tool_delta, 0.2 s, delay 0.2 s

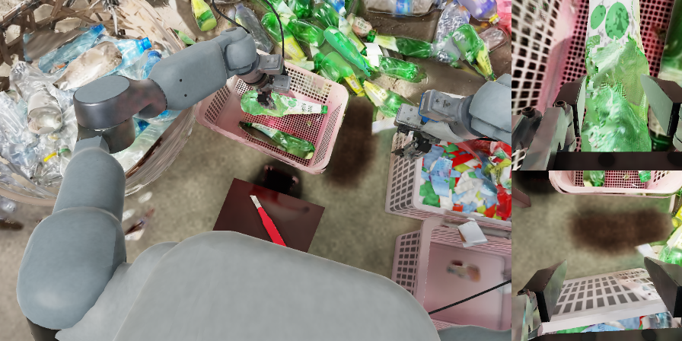R 325 869 261, -22 97 12, 29 -6 96, 70. L 62 1111 449, 37 93 -5, -14 1 -99, 46. Camera 1209, 0 98 21, 100 0 0

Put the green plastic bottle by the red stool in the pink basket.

R500500500500500500501 L487497523499497501456
